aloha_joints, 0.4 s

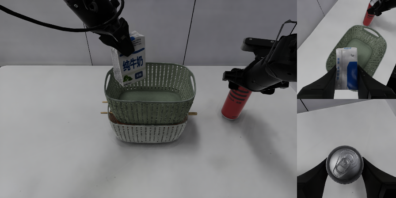R joints 12 96 -52 -54 21 71, 411 -287 125, 62 -16 -77, -23 -97 1, 57. L joints -27 99 -95 -14 61 31, 360 37 267, 29 -43 -85, -84 -55 -1, 32. Camera 6 -13 446, 73 -1 -68, 0 -100 2
[-0.478, 1.727, -1.656, -0.242, 1.059, 0.534, 0.32, 0.205, 1.676, -0.912, -0.944, 0.366, 1.233, 0.57]

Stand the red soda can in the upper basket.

[-0.484, 1.799, -1.428, -0.313, 0.825, 0.670, 0.21, 0.210, 1.604, -0.993, -0.687, 0.474, 0.965, 0.43]
